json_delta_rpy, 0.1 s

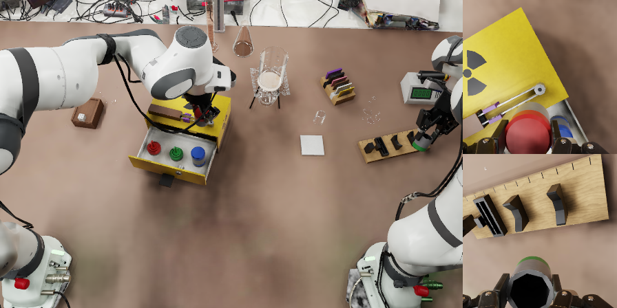R 395 -683 127, -46 25 -85, -6 -97 -25, 47. L 407 49 220, 6 -2 -100, -68 -73 -3, 47. Camera -198 -30 1184, 44 -1 -90, 2 -100 2

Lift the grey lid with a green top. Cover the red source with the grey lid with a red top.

{"right": {"position": {"x": 0.2, "y": 6.8, "z": 1.2}, "rotation": {"roll": 0.6, "pitch": 0.7, "yaw": -0.7}, "grip": 0.07}, "left": {"position": {"x": -1.3, "y": 7.6, "z": -0.2}, "rotation": {"roll": -0.1, "pitch": 0.0, "yaw": -0.2}, "grip": 0.07}}
